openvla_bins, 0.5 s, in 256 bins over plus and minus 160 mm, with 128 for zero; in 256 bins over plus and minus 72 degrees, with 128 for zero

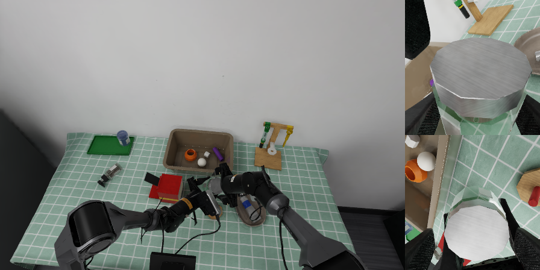R 58 182 778, -40 25 88, 24 96 -17, 74. L 33 197 828, 63 -30 72, 46 89 -4, 63. Camera 872, 1 -65 -76

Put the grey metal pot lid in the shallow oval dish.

128 129 128 128 128 128 193 128 128 128 128 128 128 57
